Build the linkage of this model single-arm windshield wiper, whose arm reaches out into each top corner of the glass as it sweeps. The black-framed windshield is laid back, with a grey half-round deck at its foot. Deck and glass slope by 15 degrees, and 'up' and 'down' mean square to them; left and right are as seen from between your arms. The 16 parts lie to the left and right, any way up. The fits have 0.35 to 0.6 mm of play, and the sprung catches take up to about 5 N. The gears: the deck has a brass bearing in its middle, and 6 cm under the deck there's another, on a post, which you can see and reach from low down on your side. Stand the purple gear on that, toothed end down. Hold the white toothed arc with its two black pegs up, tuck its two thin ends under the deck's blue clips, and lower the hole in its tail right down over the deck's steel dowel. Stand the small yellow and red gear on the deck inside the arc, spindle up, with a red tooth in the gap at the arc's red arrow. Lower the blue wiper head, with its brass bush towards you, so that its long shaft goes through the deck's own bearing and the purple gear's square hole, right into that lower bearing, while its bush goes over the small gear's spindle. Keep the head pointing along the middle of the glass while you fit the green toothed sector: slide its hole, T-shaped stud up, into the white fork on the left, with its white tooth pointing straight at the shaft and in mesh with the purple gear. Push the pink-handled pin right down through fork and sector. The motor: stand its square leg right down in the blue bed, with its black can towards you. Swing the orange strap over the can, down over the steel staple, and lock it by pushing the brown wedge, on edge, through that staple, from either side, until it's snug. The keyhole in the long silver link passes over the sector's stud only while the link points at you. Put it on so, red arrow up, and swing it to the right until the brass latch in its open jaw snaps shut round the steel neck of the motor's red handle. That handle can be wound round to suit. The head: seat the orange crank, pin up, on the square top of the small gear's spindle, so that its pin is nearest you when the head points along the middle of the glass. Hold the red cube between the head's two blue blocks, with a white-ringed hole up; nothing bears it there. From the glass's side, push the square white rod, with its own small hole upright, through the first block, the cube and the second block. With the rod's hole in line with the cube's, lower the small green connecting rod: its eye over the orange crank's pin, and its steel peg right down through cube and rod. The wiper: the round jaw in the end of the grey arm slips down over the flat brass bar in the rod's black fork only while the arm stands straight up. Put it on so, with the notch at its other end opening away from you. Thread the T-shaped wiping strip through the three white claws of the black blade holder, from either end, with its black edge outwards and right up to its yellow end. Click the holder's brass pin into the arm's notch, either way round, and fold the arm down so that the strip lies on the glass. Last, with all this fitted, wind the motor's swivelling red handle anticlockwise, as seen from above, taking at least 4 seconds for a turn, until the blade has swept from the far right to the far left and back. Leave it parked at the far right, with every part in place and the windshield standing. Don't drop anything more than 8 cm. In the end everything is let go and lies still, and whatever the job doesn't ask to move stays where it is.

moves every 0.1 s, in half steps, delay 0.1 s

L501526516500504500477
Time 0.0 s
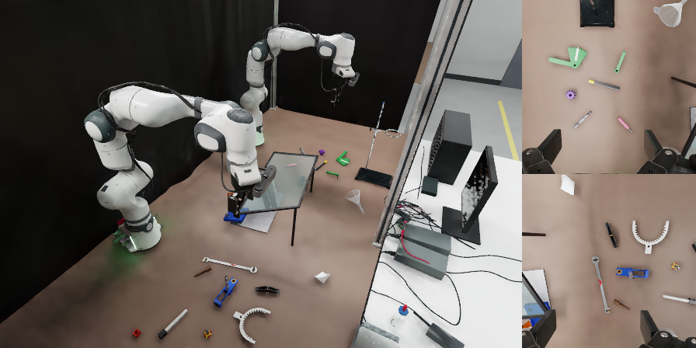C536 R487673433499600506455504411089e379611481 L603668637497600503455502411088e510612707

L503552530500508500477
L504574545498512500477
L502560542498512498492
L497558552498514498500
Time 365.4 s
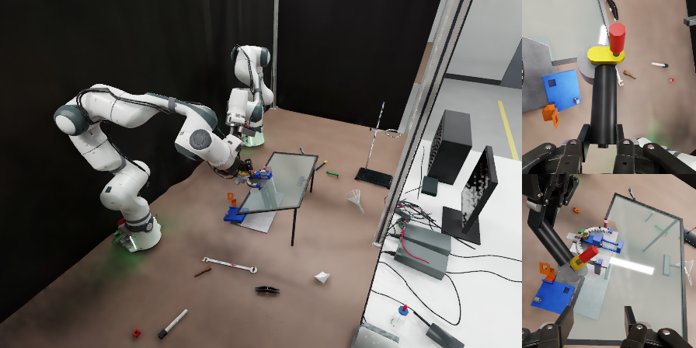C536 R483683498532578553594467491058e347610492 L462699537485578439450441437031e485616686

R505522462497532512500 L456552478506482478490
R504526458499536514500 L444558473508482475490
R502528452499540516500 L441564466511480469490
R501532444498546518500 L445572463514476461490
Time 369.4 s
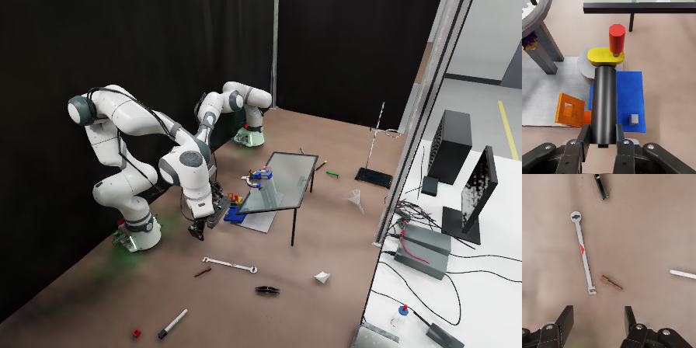C536 R450710440500600507457506410058e356610504 L454752530568569477468500405031e450671652

R486506505 L498502504
R487504507 L496502502
R489504507
R491504507
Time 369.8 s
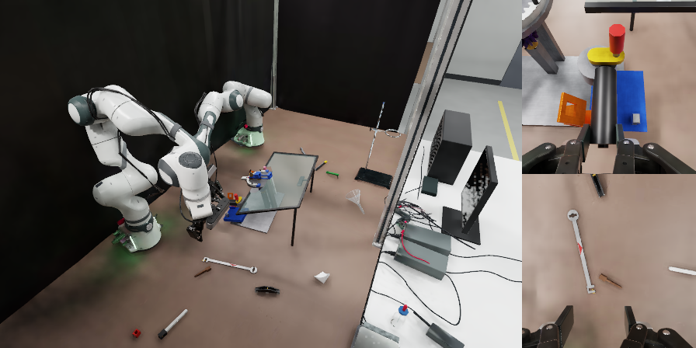C536 R449711440499600507456506411058e356610504 L454752530568570477468500405031e450670652

R491502507
R493500505
R496498504
hold
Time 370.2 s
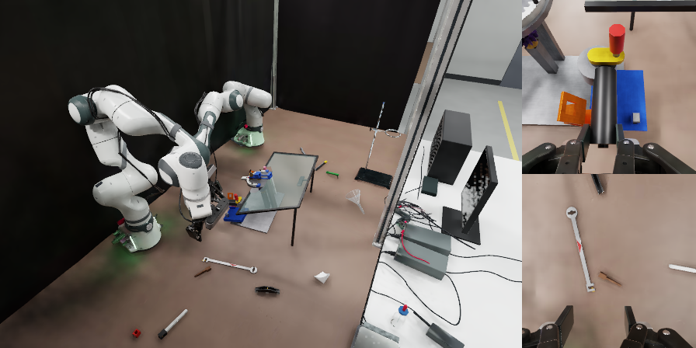C536 R447712440498600507455505411058e355611505 L453752530568570477468500405031e450670652

hold
R504500498
R504502498
R504502498
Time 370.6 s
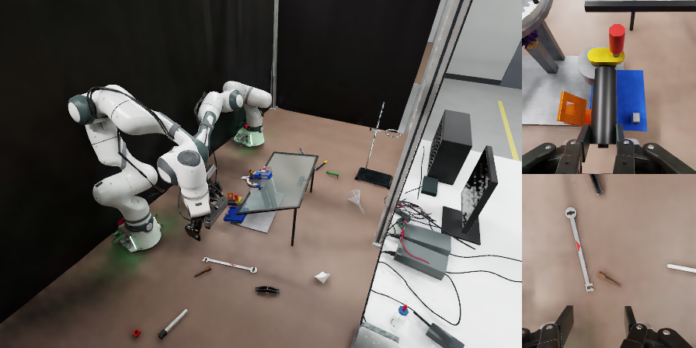C536 R447711440499600505455504411058e354611506 L453752530568570477468500405031e450670652

R504502500
R504500500
R504500500
R504502502
R504502502
R504500502
R504500500
R504500500
R504500500
R504502500
hold
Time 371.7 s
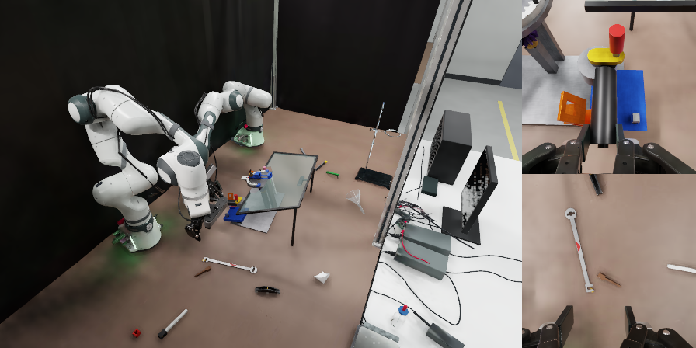C536 R447711440499600506455505411058e354611506 L453752530568570477468500405031e450670652

hold
L502506498
L502512496498500496490
L502512496
L502518496
R502496500 L501522494497500494490
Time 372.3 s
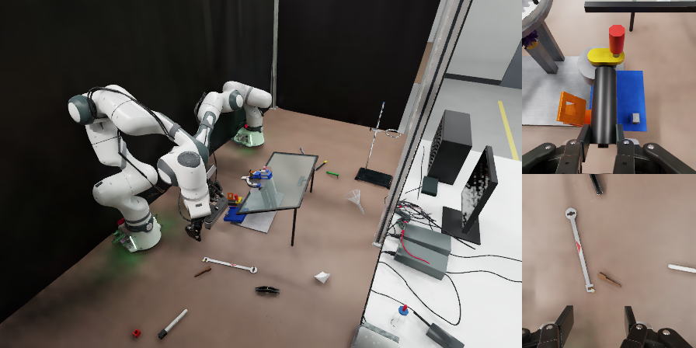C536 R447712440499600506455505411058e355611506 L454752530569569477468500405031e449670652

R502496500 L501518494497500494490
L501514492
L501510492
L503506492
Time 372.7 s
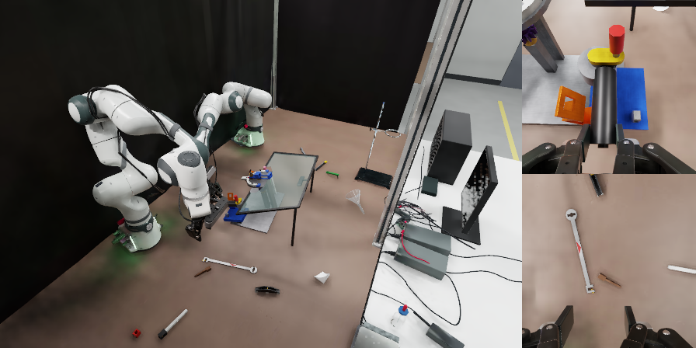C536 R448711440499600506455505411058e355611506 L453754530570568476468500405031e449672652

L503502494
L505502494
L502504496
L502504498
